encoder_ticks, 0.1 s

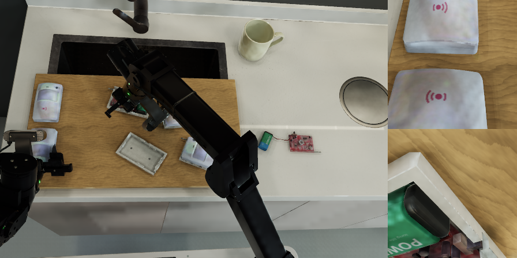R joints 36 141 137 -65 0 173, 443 39 41, 25 23 -94, -70 72 -1, 12. L joints -19 64 19 10 -16 -11, 307 241 32, 82 -1 -58, -1 -100 0, 59. Camera -5 -6 862, 40 -14 -91, -5 -99 12
2454,3650,3601,1304,2050,4016,12,1828,2781,2265,2157,1870,1923,59

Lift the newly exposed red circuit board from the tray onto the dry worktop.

2454,3626,3585,1304,2048,4016,0,1828,2781,2265,2157,1870,1923,44
